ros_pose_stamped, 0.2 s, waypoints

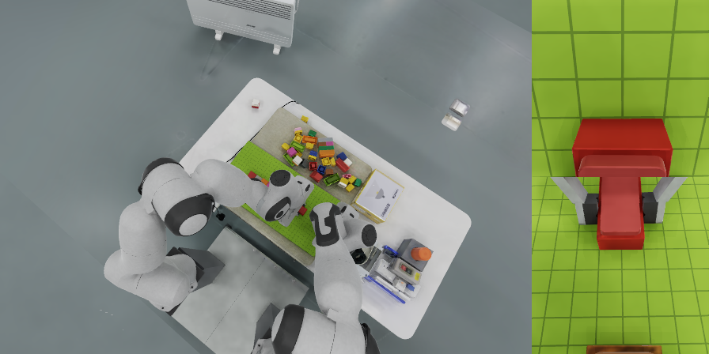R 504 -93 85, -1 40 -92, 100 3 0, 31. L 499 16 68, 3 -39 -92, 100 4 2, 31. Camera 257 8 1267, 21 16 -96, 61 -79 0
right_pose: {position: {x: 0.5042, y: -0.0926, z: 0.0846}, orientation: {x: -0.681, y: -0.703, z: -0.142, w: 0.147}}
right_gripper: {position: 0.0308}
left_pose: {position: {x: 0.4989, y: 0.0160, z: 0.0676}, orientation: {x: 0.679, y: 0.706, z: -0.134, w: 0.151}}
left_gripper: {position: 0.0312}

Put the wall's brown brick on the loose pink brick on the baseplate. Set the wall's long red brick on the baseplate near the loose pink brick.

right_pose: {position: {x: 0.5001, y: -0.0939, z: 0.0764}, orientation: {x: -0.678, y: -0.705, z: -0.142, w: 0.152}}
right_gripper: {position: 0.0000}
left_pose: {position: {x: 0.4954, y: 0.0171, z: 0.0537}, orientation: {x: 0.677, y: 0.707, z: -0.139, w: 0.150}}
left_gripper: {position: 0.0000}
